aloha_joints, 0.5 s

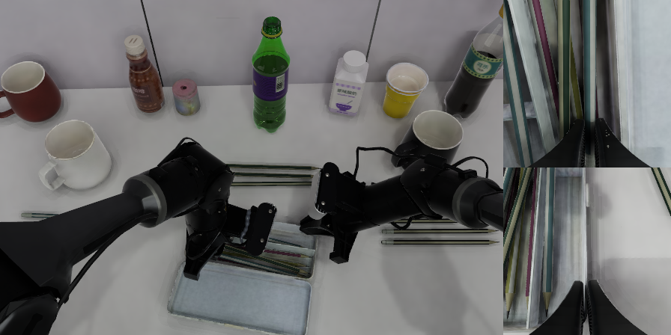R joints 14 110 -58 60 41 -112, 339 -82 29, 12 65 -75, 98 -20 -1, 2. L joints -38 113 -81 3 62 65, 300 71 22, -1 2 -100, -96 29 2, 6. Camera 5 1 713, 55 1 -84, 0 -100 -1
[-0.665, 1.981, -1.414, 0.050, 1.085, 1.131, 0.06, 0.237, 1.912, -1.021, 1.052, 0.708, -1.947, 0.02]

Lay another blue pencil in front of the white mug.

[-0.660, 1.953, -1.454, 0.047, 1.153, 1.140, 0.00, 0.237, 1.912, -1.021, 1.052, 0.708, -1.947, 0.00]
